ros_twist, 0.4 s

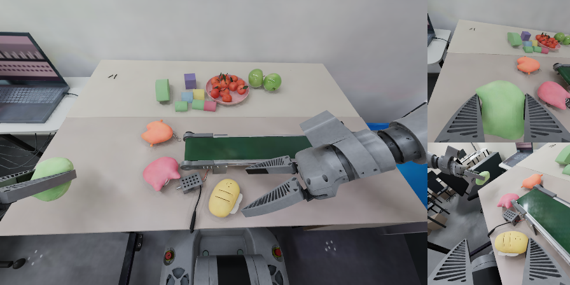R 422 -19 127, -7 79 -61, 85 -27 -45, 119. L 462 439 120, 67 -25 -70, -15 -97 20, 90. Camera 309 76 488, 55 -4 -84, -2 -100 3

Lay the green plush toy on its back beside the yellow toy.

right_twist: {linear: {x: -0.001, y: -0.015, z: 0.038}, angular: {x: 0.23, y: 0.26, z: -0.17}}
right_gripper: {position: 0.120}
left_twist: {linear: {x: -0.011, y: -0.110, z: 0.053}, angular: {x: -0.28, y: -0.27, z: -0.17}}
left_gripper: {position: 0.050}
